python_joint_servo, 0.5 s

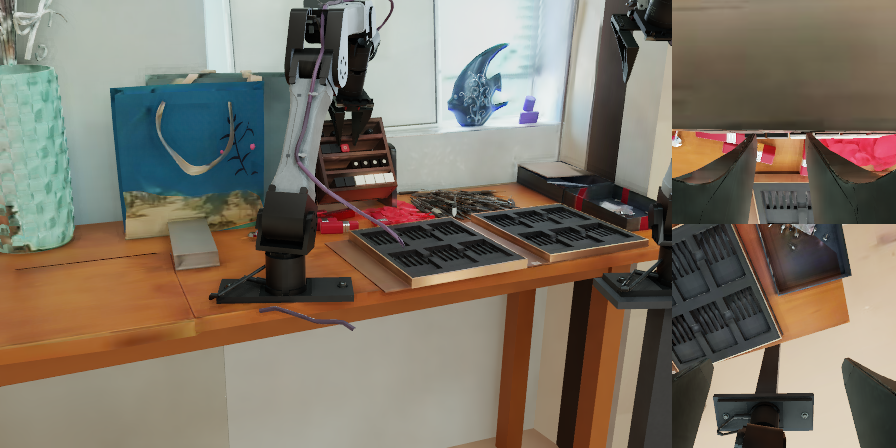R joints -12 85 110 -87 -6 -9, 273 -354 304, 48 0 -87, -2 -100 -1, 87. L joints -18 124 128 -79 -14 -33, 427 196 162, 30 16 -94, 30 -95 -7, 31. Camera -1015 268 444, 95 -3 -31, -4 -100 0
right.servo_j([-0.205, 1.476, 1.922, -1.517, -0.097, -0.159])
right.gripper.move(0.087)
left.servo_j([-0.316, 2.173, 2.234, -1.384, -0.247, -0.573])
left.gripper.move(0.031)

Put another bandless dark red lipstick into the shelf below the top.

left.servo_j([-0.362, 1.965, 1.961, -1.318, -0.299, -0.598])
left.gripper.move(0.041)
